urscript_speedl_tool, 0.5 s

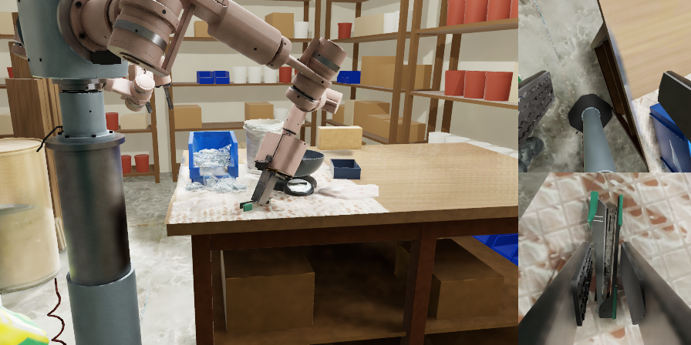R 2 364 1058, -41 86 -30, -59 0 81, 21. L -384 177 1600, 22 96 17, 96 -19 -19, 82. Camera 387, 0 26 96, 100 0 0

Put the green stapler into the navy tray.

speedl(in_tool([0.058, -0.001, -0.098, -0.06, 0.00, 0.09]), a=5) # right
rq_move(208) # right
speedl(in_tool([0.000, 0.000, 0.000, 0.00, 0.00, 0.00]), a=5) # left
rq_move(1) # left
